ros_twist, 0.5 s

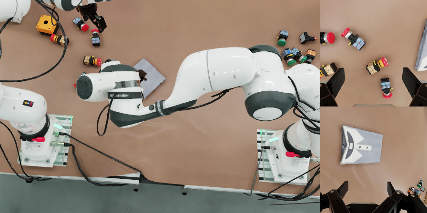R 152 114 195, 40 -35 -85, 67 -52 53, 88. L 428 331 201, 0 0 -100, -62 -79 0, 89. Camera -303 15 1217, 35 1 -94, 6 -100 1

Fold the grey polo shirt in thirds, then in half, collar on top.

right_twist: {linear: {x: -0.001, y: -0.001, z: 0.000}, angular: {x: 0.00, y: 0.00, z: 0.00}}
right_gripper: {position: 0.089}
left_twist: {linear: {x: 0.000, y: 0.000, z: 0.000}, angular: {x: 0.00, y: 0.00, z: 0.00}}
left_gripper: {position: 0.089}
